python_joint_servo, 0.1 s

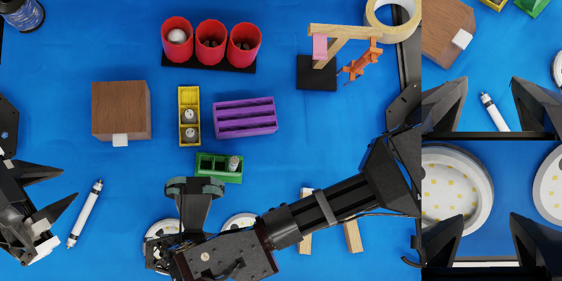R joints 24 42 -29 0 77 114, -219 24 56, 0 0 -100, 0 -100 0, 39. L joints -55 -20 41 47 75 -106, -111 214 198, 40 -58 -71, -82 -57 1, 36. Camera -145 21 757, 17 -4 -98, -1 -100 4
right.servo_j([0.426, 0.740, -0.513, 0.008, 1.345, 1.986])
right.gripper.move(0.039)
left.servo_j([-0.968, -0.350, 0.714, 0.817, 1.312, -1.846])
left.gripper.move(0.036)

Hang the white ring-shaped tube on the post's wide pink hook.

right.servo_j([0.421, 0.741, -0.514, 0.008, 1.346, 1.980])
right.gripper.move(0.040)
left.servo_j([-0.965, -0.347, 0.715, 0.818, 1.313, -1.842])
left.gripper.move(0.037)
